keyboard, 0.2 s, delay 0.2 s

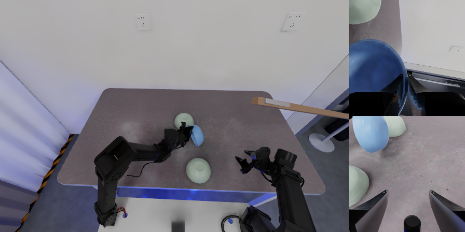R 331 672 319, -41 58 70, 87 1 50, 60. L 97 654 472, 69 15 71, 1 -98 19, 6. Camera 800, 0 76 65, 100 0 0

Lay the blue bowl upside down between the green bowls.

L> a3 f20 i1 l3 x6
